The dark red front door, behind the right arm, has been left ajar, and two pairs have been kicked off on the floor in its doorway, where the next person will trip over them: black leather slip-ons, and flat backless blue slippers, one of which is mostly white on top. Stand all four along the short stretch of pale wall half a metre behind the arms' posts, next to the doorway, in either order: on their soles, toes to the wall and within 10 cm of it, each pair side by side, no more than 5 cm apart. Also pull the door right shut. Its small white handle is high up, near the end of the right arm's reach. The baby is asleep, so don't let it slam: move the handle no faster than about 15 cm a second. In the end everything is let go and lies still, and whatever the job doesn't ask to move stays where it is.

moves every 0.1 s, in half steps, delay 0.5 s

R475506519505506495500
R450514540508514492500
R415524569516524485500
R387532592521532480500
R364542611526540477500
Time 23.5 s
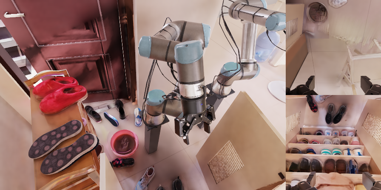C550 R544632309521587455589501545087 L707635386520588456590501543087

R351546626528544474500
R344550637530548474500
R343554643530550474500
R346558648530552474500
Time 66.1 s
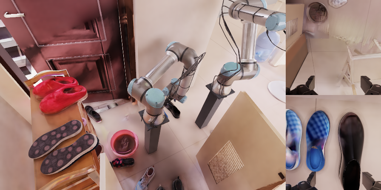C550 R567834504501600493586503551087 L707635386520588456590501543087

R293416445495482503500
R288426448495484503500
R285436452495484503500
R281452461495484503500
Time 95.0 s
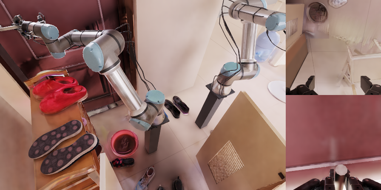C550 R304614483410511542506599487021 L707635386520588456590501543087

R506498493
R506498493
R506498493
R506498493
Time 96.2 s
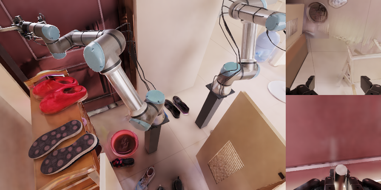C550 R305614481409511541506599487021 L707635386520588456590501543087

hold
hold
hold
R500500500500500500522
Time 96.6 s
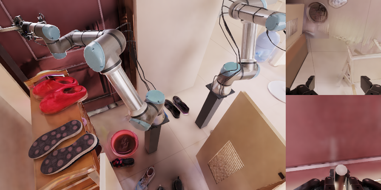C550 R305614481409511540506599487021 L707635386520588456590501543087

R500500500500500500522
R500500500500500500522
R500500500500500500522
R500500500500500500518
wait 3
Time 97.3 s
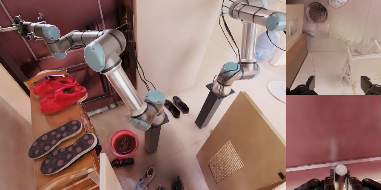C550 R305614481409511540506599487025 L707635386520588456590501543087

hold
hold
hold
hold
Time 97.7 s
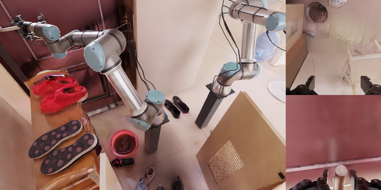C550 R305614481409511540506599487043 L707635386520588456590501543087

hold
R507498495500500500540
R514498493500500500540
R539496482500500500540
R562490471500500500540
R584486463500500500531
R600484457500500500517
R595484460
R586486464
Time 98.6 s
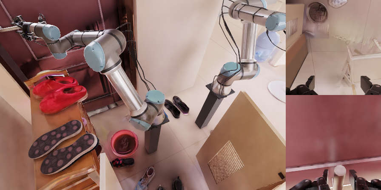C550 R306615480409511540506599487056 L707635386520588456590501543087

R561490475
R540492484
R523494491
R513496495
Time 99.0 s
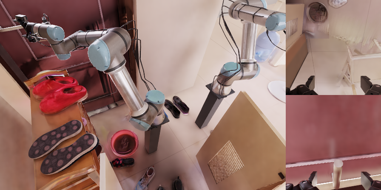C550 R316614476409511540507599487086 L707635386520588456590501543087

R507496497
hold
hold
R496500501
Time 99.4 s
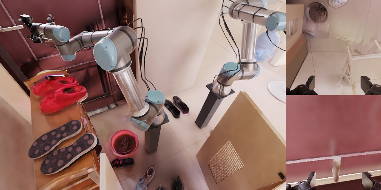C550 R322613473409511540507599487087 L707635386520588456590501543087

R495502503
R495502503
R495502503
R496504501
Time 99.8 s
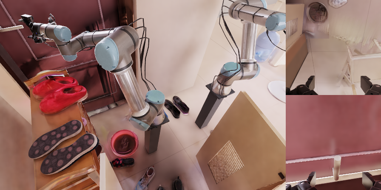C550 R324612472409511540506599487087 L707635386520588456590501543087

hold
hold
hold
hold
hold
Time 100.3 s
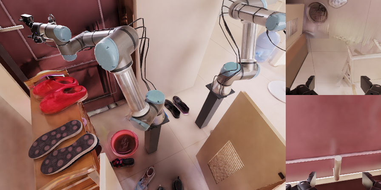C550 R323612473409511540506599487087 L707635386520588456590501543087

hold
hold
hold
hold
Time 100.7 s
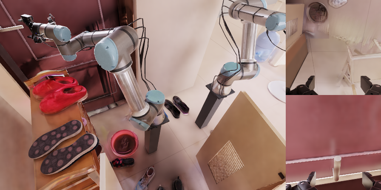C550 R323612473409511540506599487087 L707635386520588456590501543087

hold
hold
hold
hold
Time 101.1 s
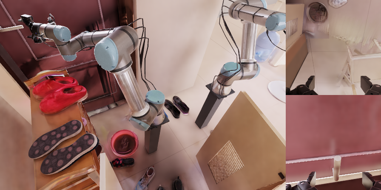C550 R323612473409511540506599487087 L707635386520588456590501543087

hold
hold
hold
hold
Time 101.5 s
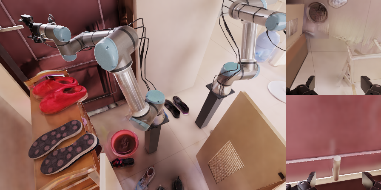C550 R323612473409511540506599487087 L707635386520588456590501543087

done
